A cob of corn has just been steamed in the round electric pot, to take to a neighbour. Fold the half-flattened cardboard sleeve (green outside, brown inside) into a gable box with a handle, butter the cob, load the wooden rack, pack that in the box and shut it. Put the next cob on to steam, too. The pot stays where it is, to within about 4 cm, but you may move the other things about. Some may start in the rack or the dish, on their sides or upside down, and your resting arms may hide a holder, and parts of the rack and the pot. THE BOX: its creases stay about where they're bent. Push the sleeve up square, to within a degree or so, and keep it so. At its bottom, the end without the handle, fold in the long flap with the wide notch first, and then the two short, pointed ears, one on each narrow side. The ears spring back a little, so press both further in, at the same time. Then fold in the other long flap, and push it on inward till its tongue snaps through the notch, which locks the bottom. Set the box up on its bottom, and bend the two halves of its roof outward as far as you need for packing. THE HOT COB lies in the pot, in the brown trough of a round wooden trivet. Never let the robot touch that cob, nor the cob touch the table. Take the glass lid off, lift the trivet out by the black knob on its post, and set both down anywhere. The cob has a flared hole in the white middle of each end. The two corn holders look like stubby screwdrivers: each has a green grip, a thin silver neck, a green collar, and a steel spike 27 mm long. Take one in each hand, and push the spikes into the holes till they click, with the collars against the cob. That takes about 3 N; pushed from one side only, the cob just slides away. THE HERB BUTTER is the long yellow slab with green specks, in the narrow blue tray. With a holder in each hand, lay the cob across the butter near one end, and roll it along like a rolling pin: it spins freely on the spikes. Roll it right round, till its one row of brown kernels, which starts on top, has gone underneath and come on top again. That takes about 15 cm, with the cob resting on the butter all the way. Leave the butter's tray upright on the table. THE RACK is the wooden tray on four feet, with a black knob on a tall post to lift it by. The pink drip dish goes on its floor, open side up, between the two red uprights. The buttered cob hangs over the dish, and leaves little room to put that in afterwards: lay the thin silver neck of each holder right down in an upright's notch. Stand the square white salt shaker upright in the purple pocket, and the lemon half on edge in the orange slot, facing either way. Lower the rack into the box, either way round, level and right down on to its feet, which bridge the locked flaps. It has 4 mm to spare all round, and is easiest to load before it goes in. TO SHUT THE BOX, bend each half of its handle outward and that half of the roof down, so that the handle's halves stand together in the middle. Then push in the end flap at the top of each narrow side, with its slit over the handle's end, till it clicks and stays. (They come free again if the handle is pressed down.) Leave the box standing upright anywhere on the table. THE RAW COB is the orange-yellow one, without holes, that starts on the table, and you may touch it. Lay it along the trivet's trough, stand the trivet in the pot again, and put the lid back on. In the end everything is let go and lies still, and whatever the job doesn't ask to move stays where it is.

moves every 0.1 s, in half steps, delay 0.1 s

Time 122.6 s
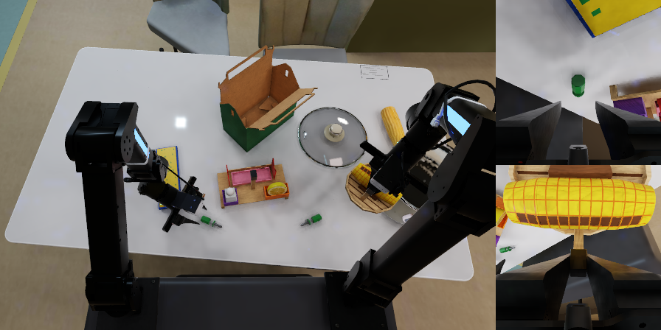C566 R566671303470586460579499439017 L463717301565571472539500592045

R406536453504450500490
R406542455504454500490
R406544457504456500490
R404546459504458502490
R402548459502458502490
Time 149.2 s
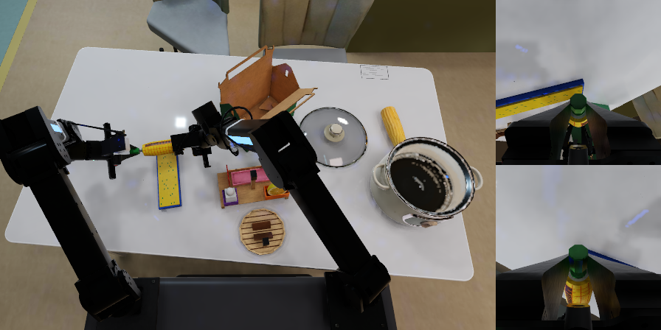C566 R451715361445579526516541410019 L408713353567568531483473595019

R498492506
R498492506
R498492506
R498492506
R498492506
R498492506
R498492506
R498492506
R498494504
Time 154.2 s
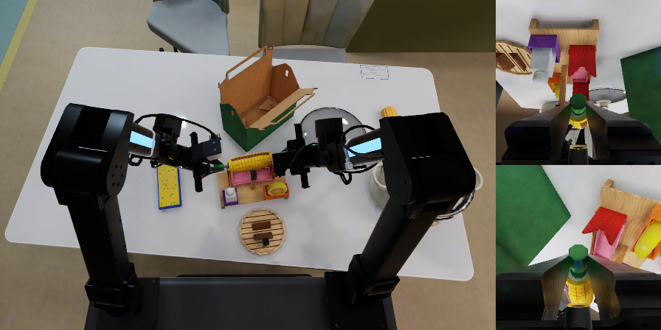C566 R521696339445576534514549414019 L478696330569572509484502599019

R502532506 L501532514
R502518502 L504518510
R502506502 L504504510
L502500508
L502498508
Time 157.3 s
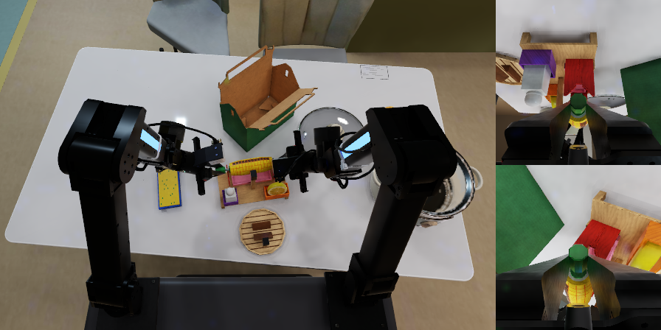C566 R521702339444575535514550414019 L478701332569571511484501599019

R498518500 L500514504
R498520502 L500516506
R498522502 L502520506
R500522502 L502520508
R500520504 L502518508
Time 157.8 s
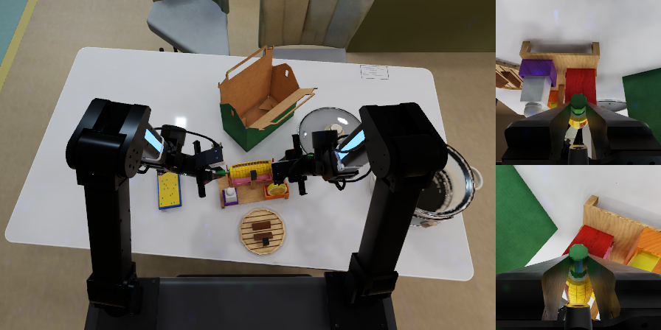C566 R521707339444576534514549414019 L478707331569572510484502599019

R500518504 L502514508
R500512502 L502508508
R500508500 L502506506
R500506500 L502502504
L502500504
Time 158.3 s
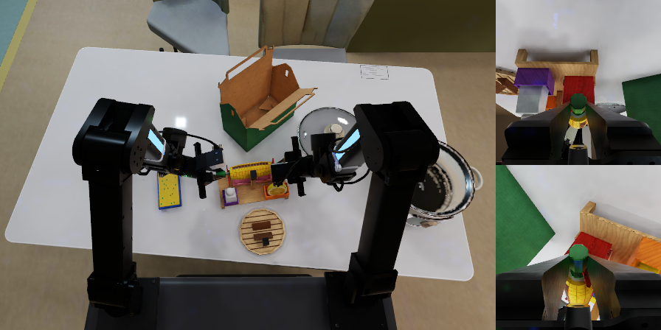C566 R521709339444575535514550414019 L478709332569571511484501599019

L502500504
L502500504
L502500504
L502500504
L502500504
R500504498 L502500504
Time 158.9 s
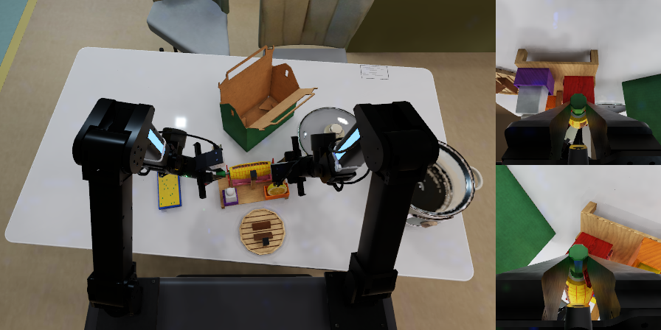C566 R521709340444575535514550414019 L478709332570571511483501599019

L502500504
hold
R500502498498500500518 L502500504502500500518
R500502498498500500518 L502498504502500500518
R502504496498500500515 L502500502502500500514
R506504498 L494502498
R510488496 L488490497
R514472495 L480478495
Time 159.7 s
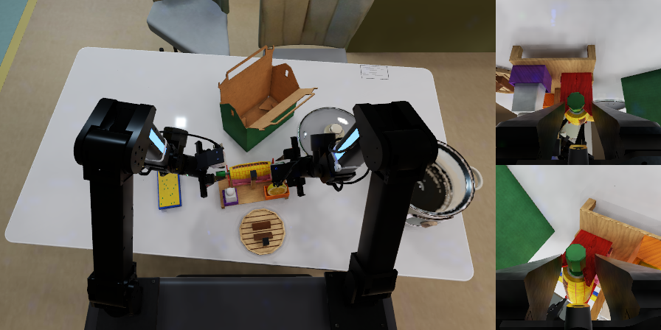C566 R520709339443575534514549414035 L479708332571570511484500599035

R523446489500504496500 L470452495
R529432483498506496500 L462436494
R515436479490526500500 L449426510498490500500
R501450474480544503500 L439424521498482498500
R485466473474560505500 L430430537500474496500
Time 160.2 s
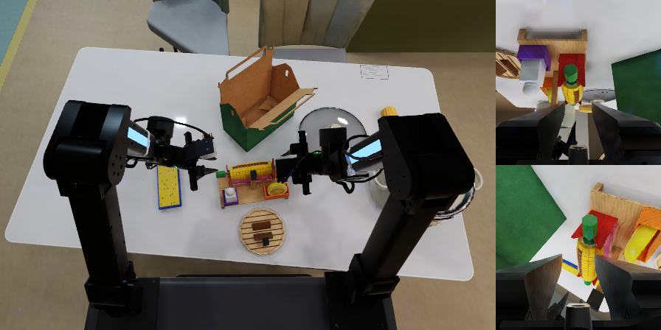C566 R522694335445575537503546411035 L471692335571568516478499598035

R483474479474568507500 L432434549500470494500
R479476481475574511500 L429438555500466492500
R481472485479576513500 L429436557500464492500
R481470489481576513500 L429436557500462492500
R481472489483576513500 L431436557500462492500
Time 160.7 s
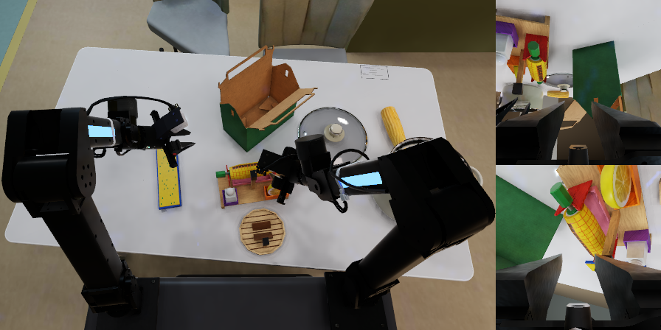C566 R513687328458578546456527414035 L456676349569562537454498589035

R482478489483576513506 L437442553500466492500
R482480489485578513506 L442448549500470492500
R482484495491580514500 L454460538498476494500
R482488499495580514500 L461468528498480496500
R488498505497572512500 L471480519500486500500
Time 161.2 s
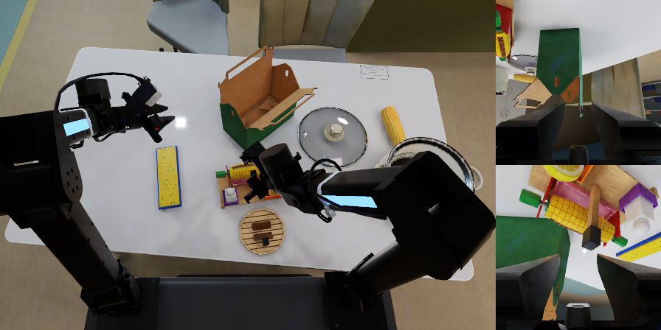C566 R505684324476581553416509447041 L444665360564557551437501578035

R490504508501564512500 L479488511500490500500
R496506510506552510500 L484494507500492502500
R497502512508544510500 L488496505500494502500
R501496516508532506500 L490498504
R503492516508524504500 L490500502
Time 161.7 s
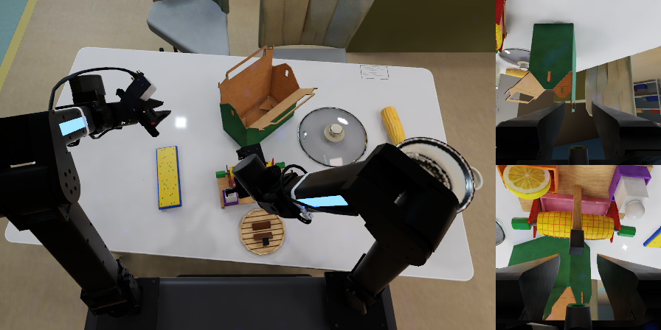C566 R501688323487581557403500478041 L443664361563556553435501576035

R507492514508516500500 L490500502
R511492513508510496500 L490500502
R511490515508508494500 L490500502
R511488515508506494500 L490500502
R511490515508506496500 L490500502
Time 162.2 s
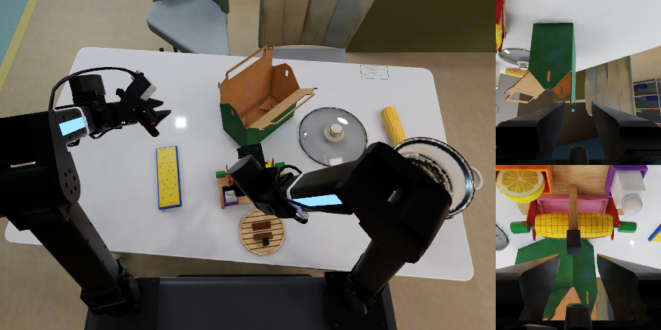C566 R500688323488581557402498482041 L443664361563556553435501576035

R511490513508506496500 L490500502
R511490513508506494500 L492500502
R511490513508506494500 L494502500
R511490513508506494500 L496502500
R513490513506506494500 L496502500
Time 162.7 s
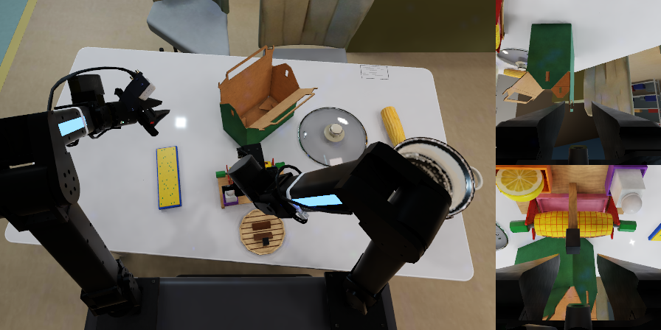C566 R500688323488581558402498482041 L442664361562557554434501575035

R513492513506506494500 L496502500
R511492513506506496500 L496502500
R511490513508506496500
R511490513508506496500
R511490513508506496500
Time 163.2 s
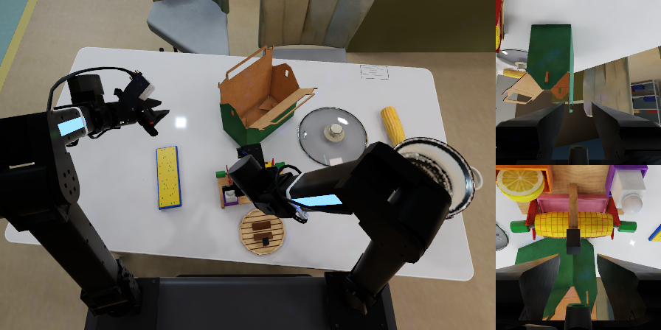C566 R500688323488581557402498482041 L442664361562557554434501575035

R511490513508506496500
R511490513508506496500
R510492510506504496500
R510494508504504496500
R510494508504504496500
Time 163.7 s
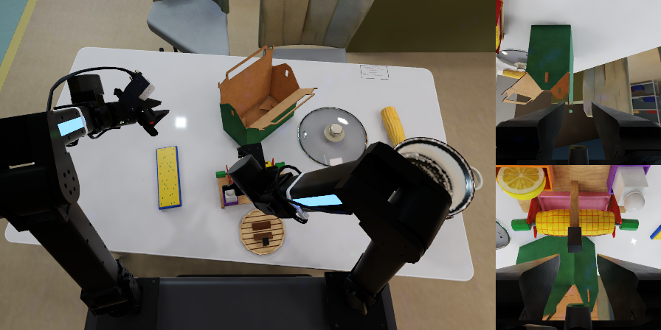C566 R501687323489580558402499482041 L442664361562557554434501575035

R510494508504504496500
R510494508504504496500
R510494508504504496500
R506494506
R502496504
R502498502
hold
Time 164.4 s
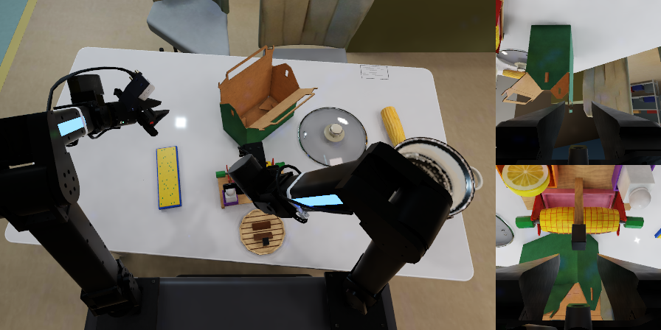C566 R502687324491580560401501484041 L442664361562557554434501575035

hold
R500514508
R499528512
R497532514
R495528514
R493522512
R494520510
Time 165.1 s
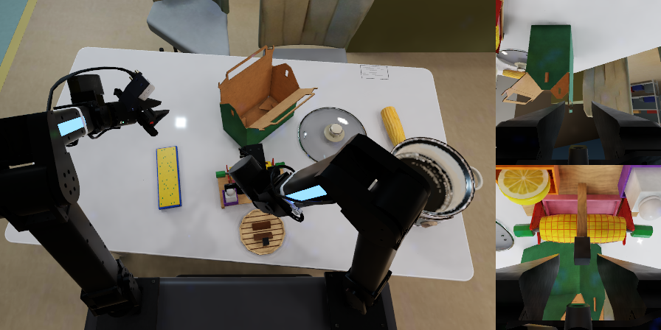C566 R502693327493580560401502485041 L442664361562557554434501575035

R494510506
R494504504
R494500502500498502460
R496502500500498502460
R496502500500500502473
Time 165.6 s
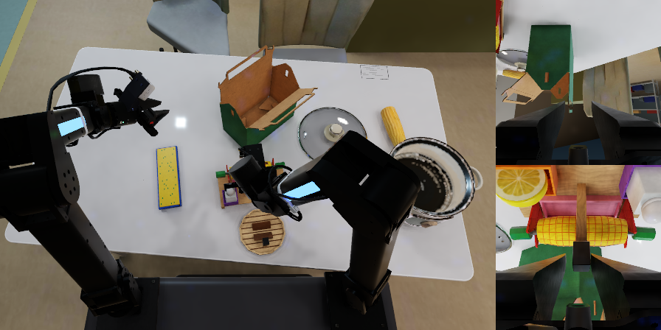C566 R501695327491579560401501485017 L442664361562557554434501575035

R500502500500500500484
R500502500500500500484
R500502500500500500484
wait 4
R502484502502498500490
R504466504
R514438507502494502490
R517416513506492504490
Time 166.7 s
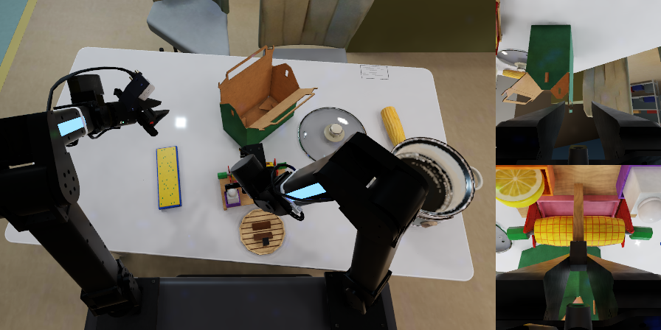C566 R503691327491581558402501483017 L442664361562557554434501575035

R537406518506484502490
R555410517504476500490
R567414517504470498490
R567414515504466500490
R563410515504468502490
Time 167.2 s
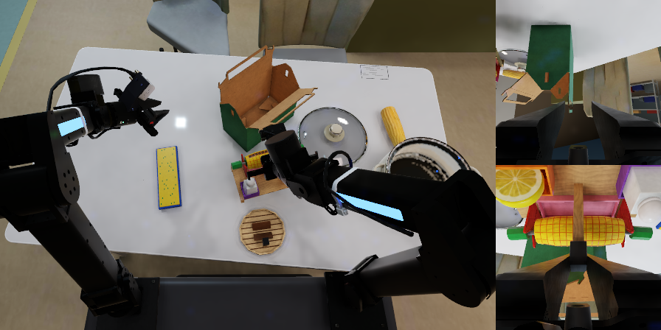C566 R518671330481580557405501468017 L442664361562557554434501575035

R561408515504470502490
R555402521506476502490
R551398522506480502490
R541394530506482504490
R532392536504482504490
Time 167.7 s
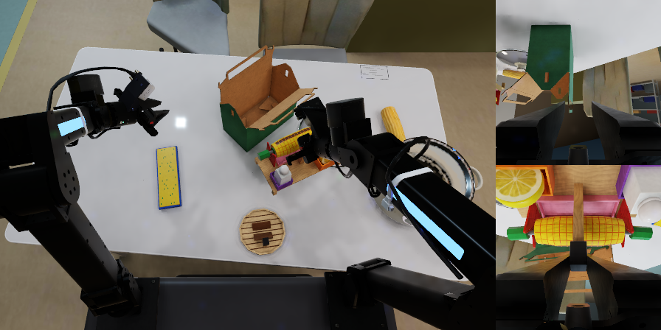C566 R534652334475581553410502456017 L442664361562557554434501575035

R520396551506478504490
R511400561506474504490
R497410572506468506490
R488416580506464506490
R466438576506470508490
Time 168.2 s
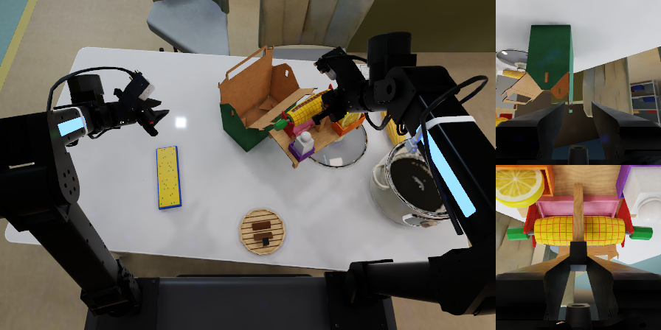C566 R540633350467582548419502442017 L442664361562557554434501575035

R453454570506478508490
R439470563504486508490
R431476563506490508490
R431480561506494508490
R435480563508498508490
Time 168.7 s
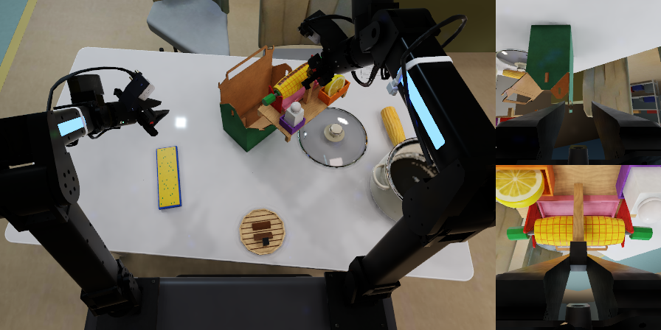C566 R529630365463582544425501434017 L442664361561557554434501575035

R441484559508498508490
R441488557506498508490
R448496550506498506490
R452502544506498506490
R458506538508498506490
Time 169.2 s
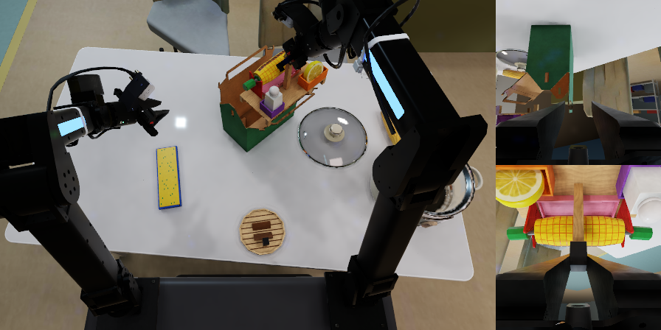C566 R519634377463582543425501434017 L442664361561557554434501575035

R462506536508498508490
R462506536510498508490
R462506538510498508490
R466498532510498508490
R471490525510498508490
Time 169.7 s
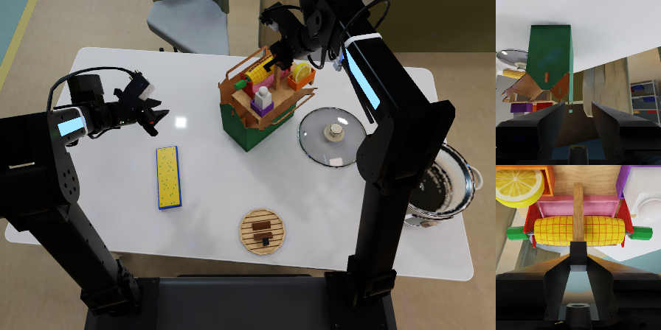C566 R514642383463582543425501434017 L442664361561557554434501575035

R479480517510498508490
R481478513508498508490
R482478509506498508490
R482478507506496508490
R484478505506496508490
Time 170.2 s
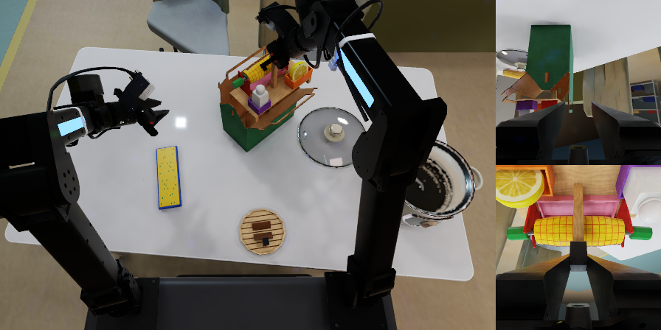C566 R513643385463582544424501435017 L442664361561557554434501575035

R484478505508496508490
R484478505508496508490
R484478505506496508490
R484474503506496508490
R484474503506496508490
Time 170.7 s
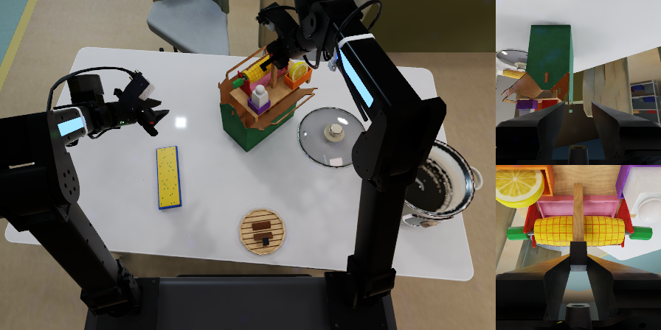C566 R513643385463582544424501435017 L442664361561557554434501575035

R484476505506496508490
R484476505506496508490
R484476505508496508490
R484476505508496508490
R484476505508496508490
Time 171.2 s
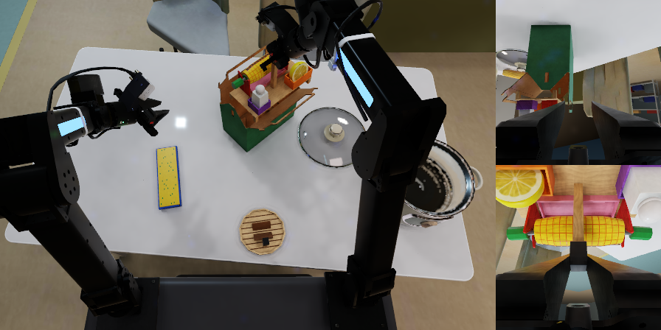C566 R513643385463582544424501435017 L442664361561557554434501575035

R484476505506496508490
R484476505506496508490
R484476503506496508490
R484476505508496508490
R484476505508496508490
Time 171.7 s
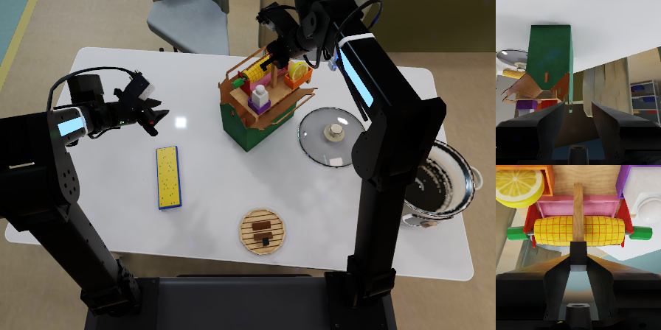C566 R513643385463582544424501435017 L442664361561557554434501575035

R484476505508496508490
R484476505506496508490
R484476505506496508490
R484474503506496508490
R484476505508496508490
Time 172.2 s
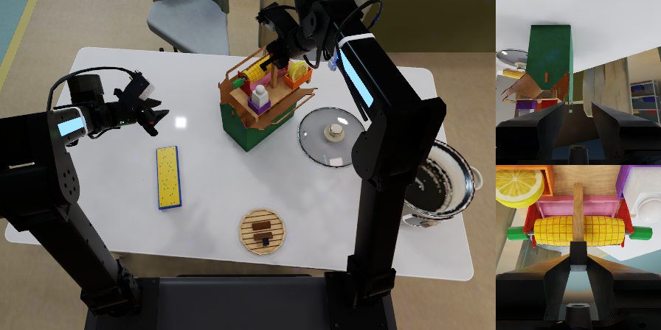C566 R513643385463582544424501435017 L442664361561557554434501575035

R484476505508496508490
R484476505508496508490
R484474505506496508490
R484474503506496508490
R484476503506496508490
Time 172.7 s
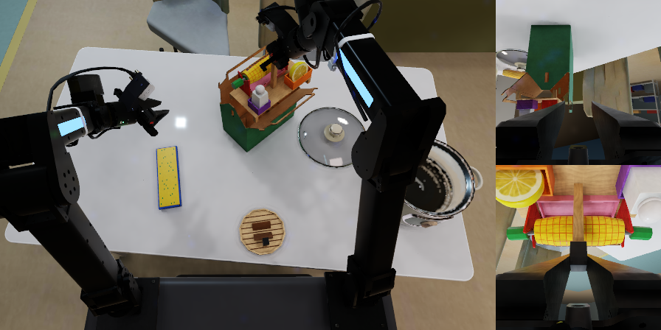C566 R513643385463582544424501435017 L442664361561557554434501575035

R484476505508496508490
R484476505508496508490
R478478507508496510490
R470478509510496510490
R463480510509494512490
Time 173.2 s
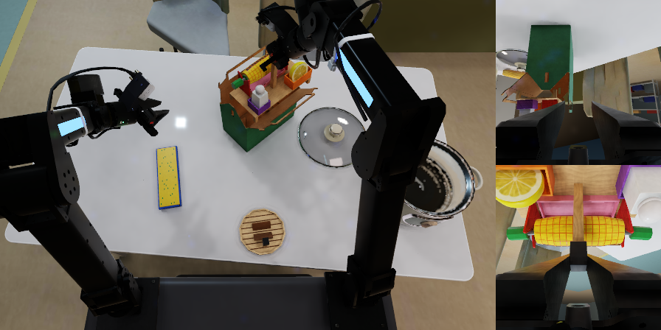C566 R512643385463582544424501435017 L442664361561557554434501575035

R461480512509494512490
R467484516509494512490
R471488517508496510490
R473486517508496510490
R473484517508496508490
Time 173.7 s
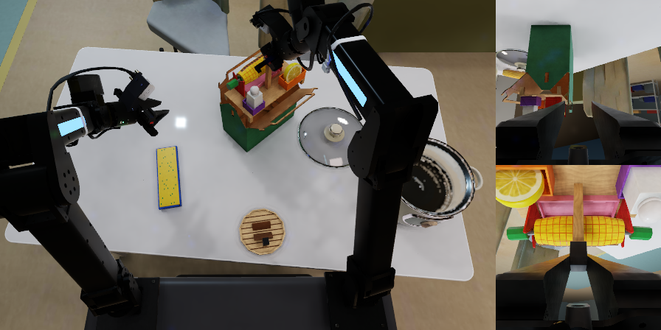C566 R509646386462581544425500434017 L442664361561557554434501575035

R475478515508496508490
R479476511508498508490
R484474507508498508490
R484474507508498508490
R484474507508496508490
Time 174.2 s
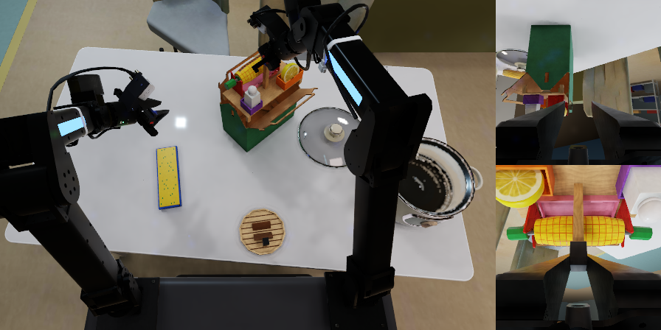C566 R508647387461581544425500434017 L442664361561557554434501575035

R484474507508496508490
R484474507508496508490
R484474507508496508490
R484474507508496508490
R486476507508496506490
R488482505506498504490
R494488502
R498492500
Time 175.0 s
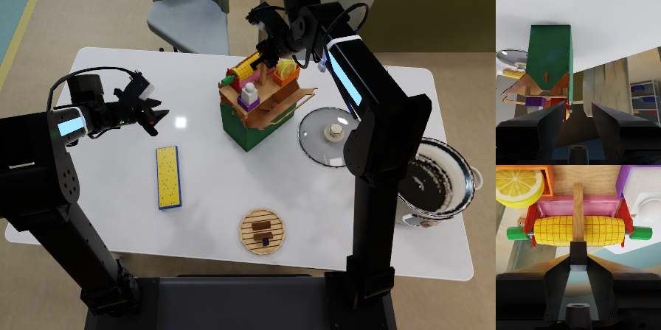C566 R506645388459579546426500433017 L442664361561557554434501575035

R500492502
R500492502
R500492502
R498492502
R498492502
R500494500
R500496500
R500496500
R500494500
R500494500
R500496500
R500496500
R500496500
R500494500
R498494500
R500496500
hold
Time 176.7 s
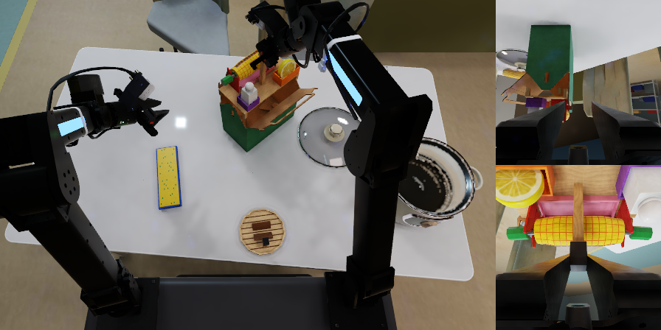C566 R506644388458578546426500433017 L442664361561557554434501575035

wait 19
R504502500
R506506500496502498490
R508512502
R510518502496502496490
R510526500496502496490
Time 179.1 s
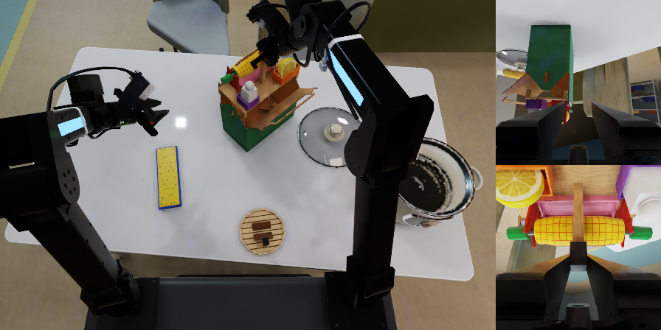C566 R507643388458578546425499433017 L442664361561557554434501575035

R508530500
R504532500
R504528504
R504528506
R504528506
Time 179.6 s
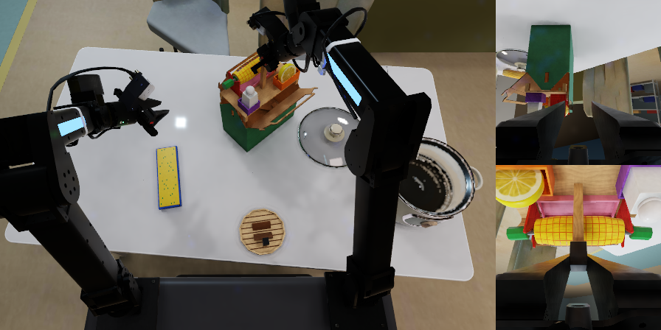C566 R507648388458579545425499434017 L442664361561557554434501575035

R506532504
R510538506498502492490
R514540509500504490490
R518542511501506488490
R518546511501506486490
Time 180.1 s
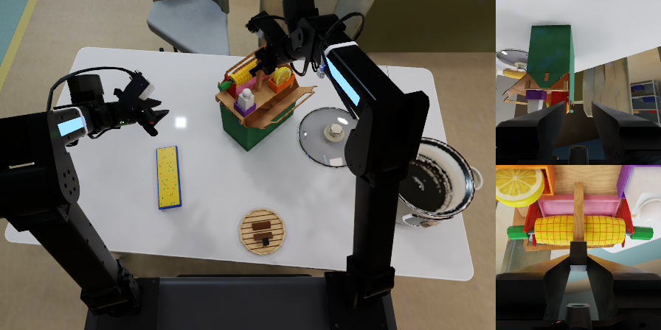C566 R506653388457578545426498433017 L442664361561557554434501575035

R510536504498502492490
R508528504500502494490
R510526504500502492490
R510526504500504490490
R512524505500504490490
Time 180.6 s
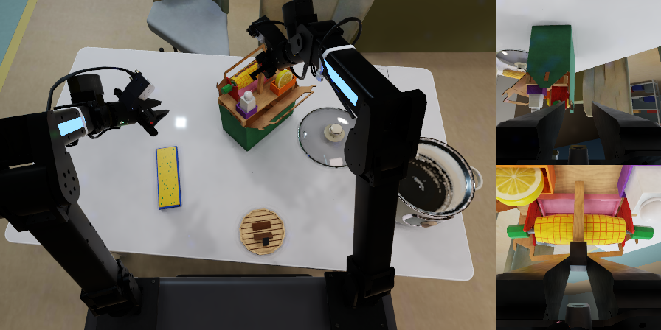C566 R506654388456577545426497433017 L442664361561557554434501575035

R512524505498504490490
R514522505498504490490
R514522503498504490490
R514522503499504488490
R514522505499504488490
R514522503498504490490
R514522503498504490490
R514522503498504490490
R514522503499504488490
R514522503498504490490
R514522503498504490490
R514522503498504490490
R514522503499504488490
R514522503498504490490
R514520503498504490490
R514520505498504490490
R514520505498504490490
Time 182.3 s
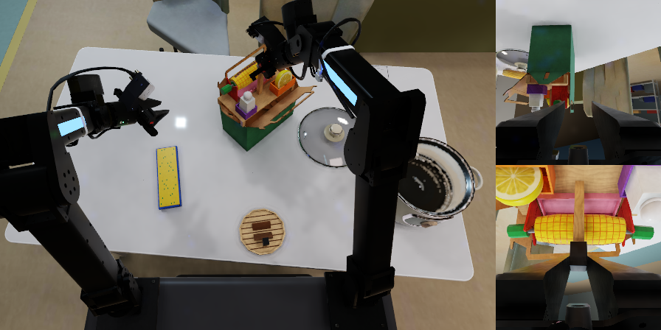C566 R505654388455577545426496433017 L442664361561557554434501575035

R514520503498504490490
R514520503500504490490
R516520505500504490490
R516518505501504488490
R516516505501504488490
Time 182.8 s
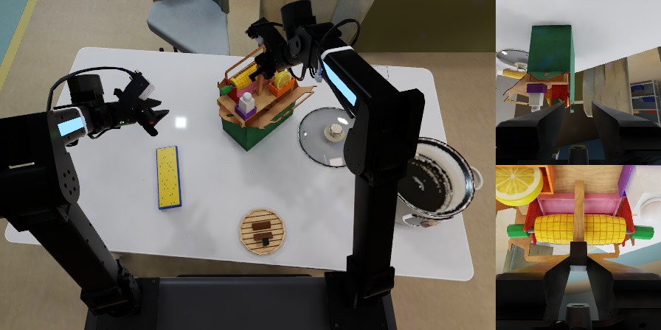C566 R505655388455577545426496433017 L442664361561557554434501575035

R518516505501504488490
R518516505500504490490
R518516505500504490490
R518516505500504490490
R518514505500504490490
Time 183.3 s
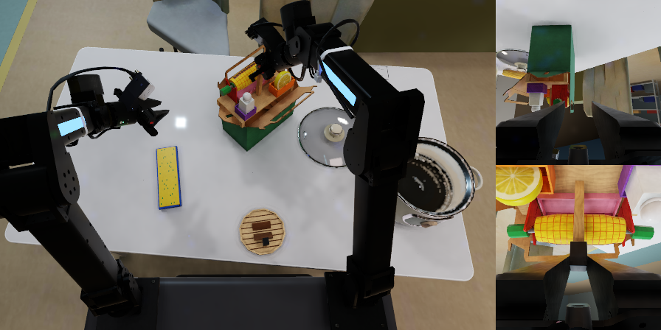C566 R505655388455578545426496433017 L442664361561557554434501575035

R518514505500504490490
R518514505500504490490
R518514505500504490490
R518508507500504490490
R516502507498502490490
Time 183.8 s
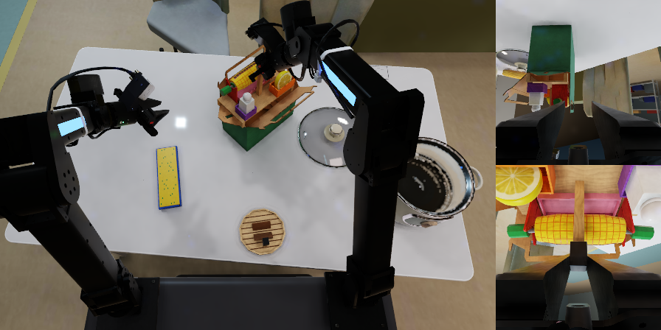C566 R506656389458578546425499433017 L442664361561557554434501575035

R506494502
R492486492496496504490
R482474493498494510490
R482472495498494510490
R482474495498494510490
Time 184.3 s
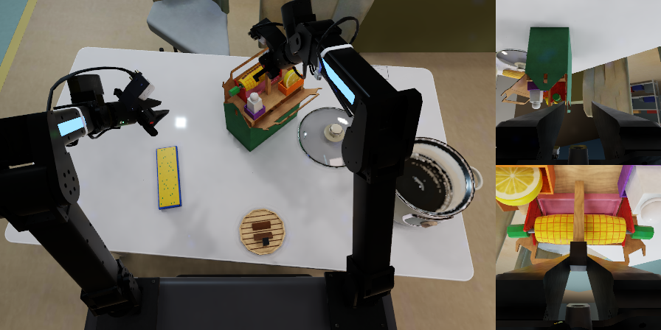C566 R510656390464581546425504435017 L442664361561557554434501575035

R480484493498494510490
R480488493498494510490
R480488493498496510490
R480488493497496512490
R482486493497496512490
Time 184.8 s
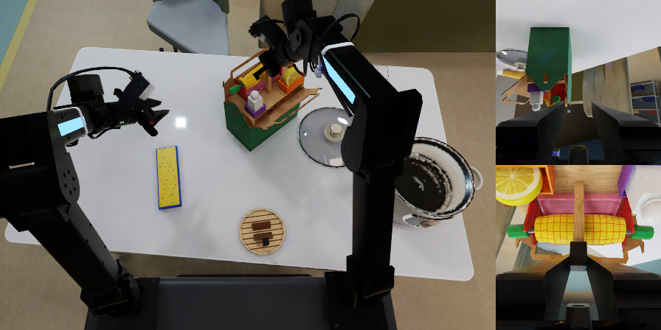C566 R510655390464581546425504434017 L442664361561557554434501575035

R482486493497496512490
R480486493497496512490
R480486493497496512490
R480486493497496512490
R480486493497496512490
R482486493498496510490
R484488495498496510490
R488492495500498506490
R490494496
R490496498
